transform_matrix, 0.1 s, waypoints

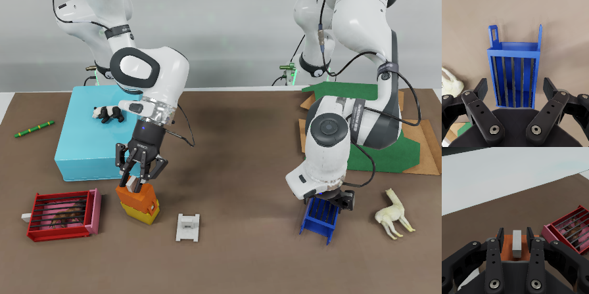R 646 -224 176, 76 -35 -55, -43 -90 -2, 39. L 667 278 76, 0 23 -97, -44 -88 -21, 87. Camera 1052 -30 889, -59 4 -81, 4 100 2
right matrix: 0.487 -0.431 0.760 0.646 -0.254 -0.902 -0.349 -0.224 0.836 -0.023 -0.549 0.176; gripper: 0.039
left matrix: 0.900 -0.437 0.002 0.667 -0.425 -0.875 0.230 0.278 -0.099 -0.207 -0.973 0.076; gripper: 0.087

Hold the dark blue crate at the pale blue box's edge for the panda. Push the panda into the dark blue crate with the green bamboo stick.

right matrix: 0.490 -0.430 0.758 0.620 -0.253 -0.903 -0.348 -0.214 0.834 -0.021 -0.551 0.190; gripper: 0.038
left matrix: 0.896 -0.443 -0.002 0.667 -0.431 -0.872 0.233 0.277 -0.105 -0.208 -0.972 0.076; gripper: 0.088
